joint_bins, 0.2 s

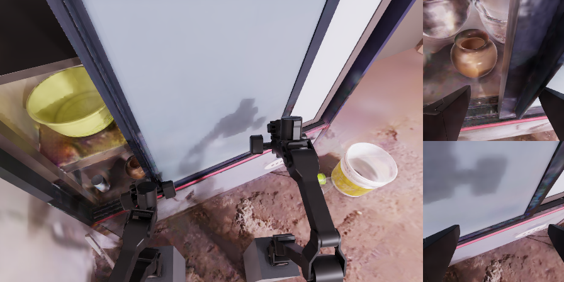R joints -1 69 73 -44 -1 0, 349 -230 276, 75 1 -66, 0 -100 -1, 86. L joints -12 40 24 -19 -20 -14, 266 235 142, 83 17 -53, 21 -98 1, 67. Camera -98 18 932, 57 -4 -82, -8 -100 -1

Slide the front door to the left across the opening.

128 128 128 128 128 128 255 139 122 127 123 132 132 196
